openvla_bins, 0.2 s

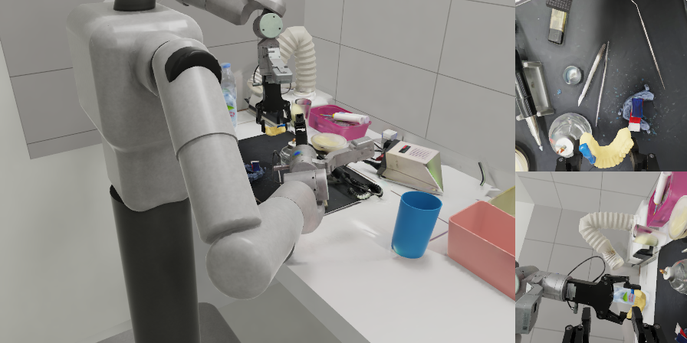R 104 -101 1119, 5 -51 86, 17 85 50, 45. L 45 -123 1271, 8 96 27, -97 13 -19, 52. Camera 638, 0 -88 -48

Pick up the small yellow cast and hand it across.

128 128 128 128 128 128 168 138 121 108 101 135 123 42
